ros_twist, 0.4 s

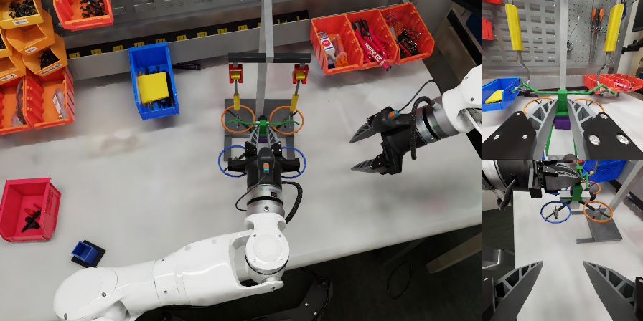R 436 -252 169, 19 58 -79, 95 -30 1, 64. L 527 -61 191, 97 -24 -9, -24 -97 1, 14. Camera 85 87 916, 46 -10 -88, -22 -98 0

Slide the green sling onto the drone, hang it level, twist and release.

right_twist: {linear: {x: 0.000, y: 0.000, z: 0.000}, angular: {x: 0.00, y: 0.00, z: 0.00}}
right_gripper: {position: 0.065}
left_twist: {linear: {x: 0.002, y: 0.002, z: 0.002}, angular: {x: 0.00, y: 0.00, z: 0.00}}
left_gripper: {position: 0.000}
